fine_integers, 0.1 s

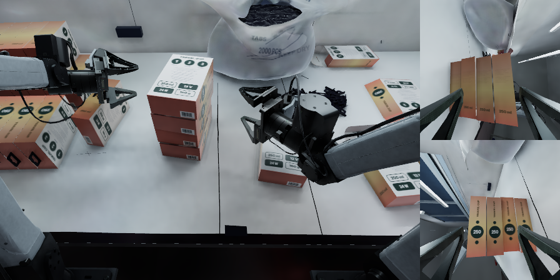R 374 -81 167, 78 63 -8, -1 -12 -99, 92. L 453 221 187, 38 -89 -25, -9 -30 95, 92. Camera -81 0 550, 66 2 -75, 1 -100 -1
37418,-8110,16687,-15719,6714,-7367,9183,45255,22148,18746,18329,1913,4278,9189

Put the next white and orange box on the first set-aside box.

39229,-4580,17048,-14930,7309,-7430,9226,45312,21293,20110,16973,2391,3637,9250
